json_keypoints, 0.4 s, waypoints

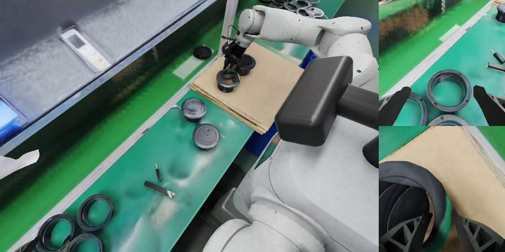R 393 -470 92, 16 22 -96, 79 -61 -1, 31. L 368 451 202, 47 -61 -64, -79 -62 0, 82. Camera 109 197 755, 30 -38 -87, -78 -62 0
{"right": {"points": [373.7, -496.4, 207.5, 372.9, -454.1, 92.3, 413.6, -485.5, 92.0]}, "left": {"points": [311.3, 523.9, 279.1, 327.8, 419.8, 202.3, 408.0, 482.6, 202.1]}}

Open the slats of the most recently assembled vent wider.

{"right": {"points": [374.2, -497.1, 199.1, 373.1, -454.6, 83.9, 414.2, -486.5, 83.5]}, "left": {"points": [311.2, 523.8, 279.1, 327.8, 419.7, 202.4, 408.2, 482.6, 202.2]}}
